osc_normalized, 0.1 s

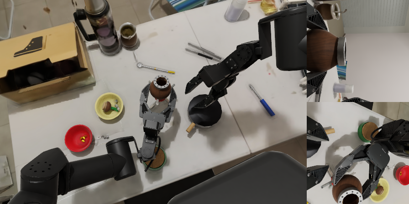R 347 -137 201, -6 48 -87, 98 21 5, 50. L 433 -57 159, 87 -50 1, -50 -87 0, 80. Camera 166 63 862, 30 -10 -95, -32 -95 0

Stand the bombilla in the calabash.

[0.090, -0.011, 0.016, 0.044, 0.008, -0.095, 0.07, 0.015, -0.012, -0.044, 0.000, 0.000, 0.000, 0.29]
